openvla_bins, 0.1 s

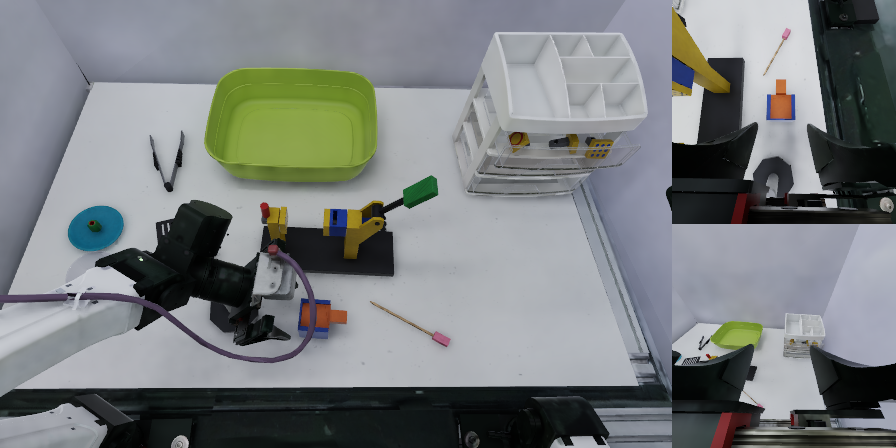R 295 -21 276, -6 -92 38, 100 -6 3, 91. L -76 132 626, 84 32 43, -7 86 -50, 81. Camera 704, 3 -49 -87

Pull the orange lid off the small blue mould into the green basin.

128 128 128 128 128 128 255 131 129 131 128 128 128 223
